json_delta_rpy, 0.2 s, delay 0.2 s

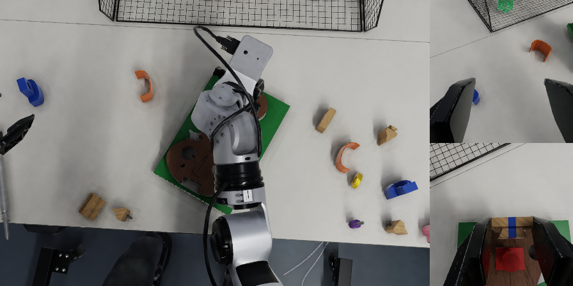R 436 -29 94, 66 -20 -73, -30 -96 0, 33. L 279 308 172, 81 -29 -50, -34 -94 -1, 59. Camera 144 -33 823, 22 5 -97, 21 -98 0

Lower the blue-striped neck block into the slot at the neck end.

{"right": {"position": {"x": 0.3, "y": 0.6, "z": -3.4}, "rotation": {"roll": -3.6, "pitch": 0.5, "yaw": -0.3}, "grip": 0.27}, "left": {"grip": 0.73}}
